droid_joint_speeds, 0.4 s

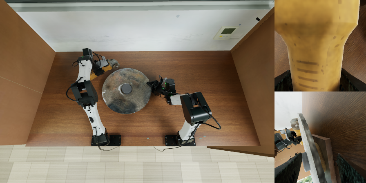R joints 12 110 40 39 -40 73, 389 -54 59, 50 77 -41, -28 -30 -91, 61. L joints 12 137 120 -56 12 68, 529 335 61, 32 -13 -94, -81 -55 -20, 61. Camera 10 31 897, 37 1 -93, 0 -100 -1

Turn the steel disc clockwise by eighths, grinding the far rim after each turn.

[-0.05, 0.14, 0.31, -0.34, -0.18, -0.19, 0.34, 0.00, 0.00, -0.02, 0.01, 0.00, 0.00, 0.79]
